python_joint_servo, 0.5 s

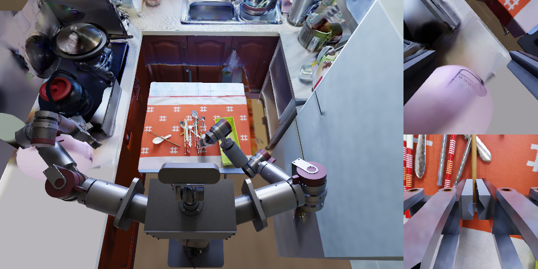R joints 148 -107 -109 -70 2 108 30, 389 -47 23, 34 9 -94, 23 -97 -1, 4. L joints -9 29 -52 -124 -117 130 -44, 299 484 275, 27 2 -96, -66 -72 -20, 82. Camera -200 -30 1222, 49 0 -87, 1 -100 1
right.servo_j([2.583, -1.869, -1.910, -1.221, 0.029, 1.888, 0.532])
right.gripper.move(0.004)
left.servo_j([-0.165, 0.503, -0.912, -2.160, -2.039, 2.277, -0.761])
left.gripper.move(0.082)

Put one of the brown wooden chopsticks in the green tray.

right.servo_j([2.694, -1.870, -1.881, -1.263, 0.060, 2.032, 0.530])
right.gripper.move(0.000)
